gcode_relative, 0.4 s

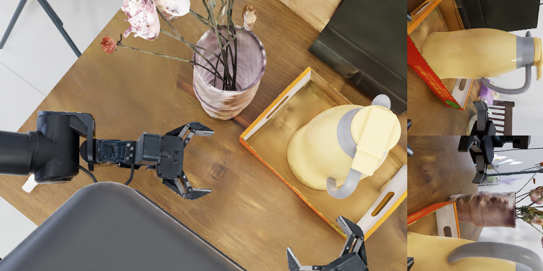R 255 -171 134, 39 89 -24, 91 -40 1, 106. L 253 39 127, 53 -81 -23, -84 -55 0, 106. Camera 162 6 902, 15 11 -98, 59 -81 0

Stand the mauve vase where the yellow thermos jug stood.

T1 G91 G1 X-14.3 Y41.7 Z-8.0 A-2.4 B0.7 C-6.4 S106.6
T2 G91 G1 X0.5 Y56.0 Z-9.9 A1.6 B1.3 C-5.3 S106.6
